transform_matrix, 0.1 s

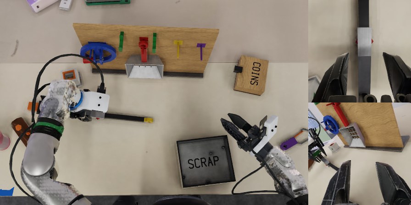R 279 -160 135, 72 69 -8, 57 -66 -49, 31. L 321 214 56, -2 -23 -97, -99 12 -1, 42. Camera 72 33 959, 29 0 -96, 0 -100 0
right matrix: 0.395 0.571 0.720 0.279 -0.307 -0.657 0.689 -0.160 0.866 -0.493 -0.084 0.135; gripper: 0.031
left matrix: -0.118 -0.993 -0.019 0.321 -0.966 0.119 -0.231 0.214 0.232 -0.009 -0.973 0.056; gripper: 0.042

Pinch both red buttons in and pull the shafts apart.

right matrix: 0.396 0.571 0.719 0.279 -0.306 -0.657 0.689 -0.159 0.866 -0.493 -0.085 0.135; gripper: 0.032
left matrix: -0.117 -0.993 -0.020 0.321 -0.966 0.119 -0.230 0.209 0.231 -0.008 -0.973 0.046; gripper: 0.043
